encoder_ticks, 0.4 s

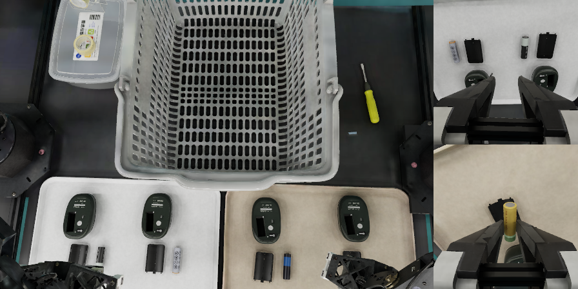R joints 46 2 36 0 53 -25, -217 -254 51, 2 -1 -100, 31 95 0, 13. L joints -43 0 15 0 75 50, -239 207 170, -1 -1 -100, 4 100 -1, 25. Camera -163 -14 797, 24 4 -97, 5 -100 -3
2567,2070,2455,2044,2654,1761,13,1557,2053,2215,2048,2896,2613,25

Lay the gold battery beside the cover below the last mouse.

2637,2005,2593,2043,2576,1606,0,1557,2053,2215,2048,2896,2613,26
